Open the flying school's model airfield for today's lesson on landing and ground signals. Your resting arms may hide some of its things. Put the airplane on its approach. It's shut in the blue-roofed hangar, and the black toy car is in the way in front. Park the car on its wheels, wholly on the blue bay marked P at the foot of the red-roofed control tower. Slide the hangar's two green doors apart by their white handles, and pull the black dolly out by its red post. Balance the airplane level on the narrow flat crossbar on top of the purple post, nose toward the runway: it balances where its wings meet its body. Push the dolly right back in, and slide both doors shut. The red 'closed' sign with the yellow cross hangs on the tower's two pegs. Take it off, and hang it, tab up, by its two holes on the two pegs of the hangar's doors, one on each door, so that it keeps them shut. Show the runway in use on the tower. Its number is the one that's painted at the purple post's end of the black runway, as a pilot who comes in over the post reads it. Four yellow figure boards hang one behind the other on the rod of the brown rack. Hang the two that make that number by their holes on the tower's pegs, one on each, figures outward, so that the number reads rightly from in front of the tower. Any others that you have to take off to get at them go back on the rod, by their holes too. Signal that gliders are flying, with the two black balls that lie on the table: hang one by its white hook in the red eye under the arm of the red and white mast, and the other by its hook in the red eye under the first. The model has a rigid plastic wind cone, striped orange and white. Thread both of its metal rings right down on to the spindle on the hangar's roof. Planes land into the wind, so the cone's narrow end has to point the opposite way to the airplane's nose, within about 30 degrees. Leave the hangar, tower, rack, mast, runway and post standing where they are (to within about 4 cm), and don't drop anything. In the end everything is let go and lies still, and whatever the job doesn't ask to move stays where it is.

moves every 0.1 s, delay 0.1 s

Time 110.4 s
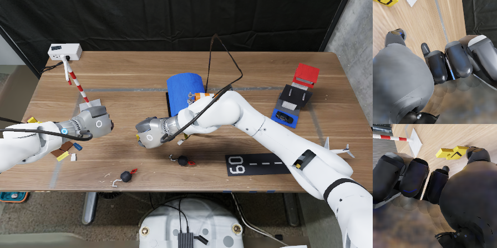C557 R467688360480562576597502523041e581638306 L419675360453566558578501563036e389616237

R476503501500496499500 L433495502501485500500
R490501503 L434499502501485501500
R497501501 L434501502502485501500
L443502501502487501500
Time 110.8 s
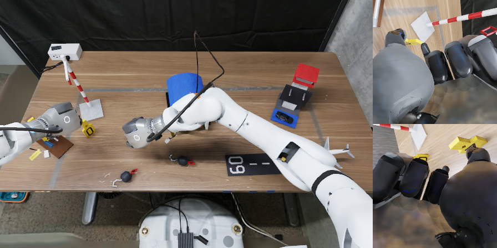C557 R461689360478562575596501527041e574636309 L396675360442565550565501576036e390618233

L452502501501489500500
L468501501501493500500
L477499502501495501500
L490498502
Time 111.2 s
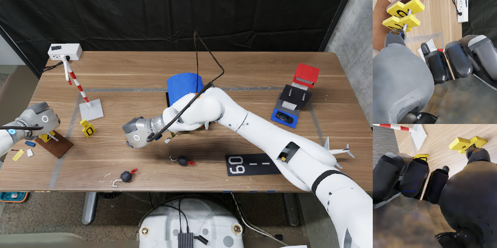C557 R461689360478562575596501527041e574636309 L379676360435564542555500584036e390619232

L495498502
L499498502
L499498501
L500498501
L500498501
L500498501
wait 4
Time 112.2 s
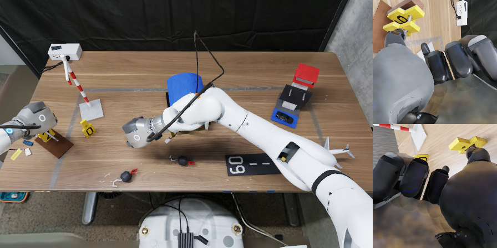C557 R461689360478562575596501527041e573636309 L378676360435563542554500584036e390619233

hold
R499503506 L496504503
R498507512 L492509505
R497510518501499500500 L488514508
R495512519 L486517509
R496511516 L488514508
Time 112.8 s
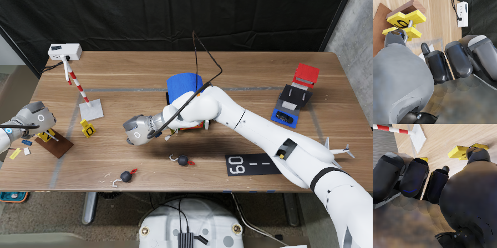C557 R460693366477561576596501528041e572634311 L373680363435563542554500584036e390619235

R497508512 L491511506
R498504506500500500460 L496506504500499500463
R499501502500500500460 L498503501500499500463
R499499500500500500485 L500501500500500500484
